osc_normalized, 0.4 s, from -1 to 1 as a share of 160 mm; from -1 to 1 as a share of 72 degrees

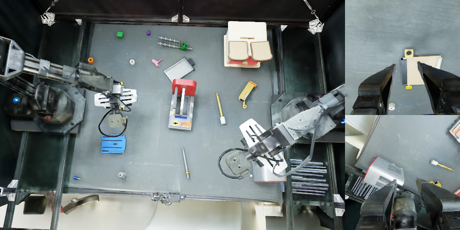R -171 -223 257, -5 7 -100, 82 57 -1, 31. L 27 219 48, 1 0 -100, -15 99 -1, 37. Camera -277 1 1035, 26 2 -97, 4 -100 -1

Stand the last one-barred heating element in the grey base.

[0.000, 0.000, 0.000, 0.000, 0.000, 0.000, -0.05, -0.003, 0.005, -0.008, -0.002, 0.000, -0.001, -0.24]
